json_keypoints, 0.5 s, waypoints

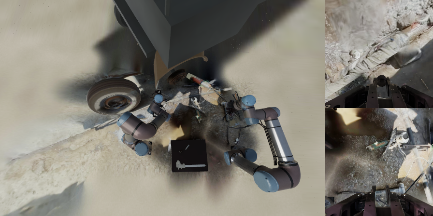R 372 -255 301, 0 1 -100, 100 -3 0, 24. L 532 327 20, 30 -8 -95, 27 96 0, 21. Camera 90 299 1480, 22 1 -97, 5 -100 0
{"right": {"points": [372.7, -256.0, 421.3, 350.3, -254.6, 301.4, 394.3, -256.0, 301.2]}, "left": {"points": [496.6, 337.2, 134.4, 537.7, 347.1, 20.2, 526.4, 307.2, 20.2]}}

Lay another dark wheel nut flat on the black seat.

{"right": {"points": [372.8, -256.0, 421.3, 350.3, -254.7, 301.4, 394.3, -256.1, 301.2]}, "left": {"points": [403.9, 214.1, 238.6, 441.3, 196.1, 125.6, 429.0, 180.4, 125.8]}}
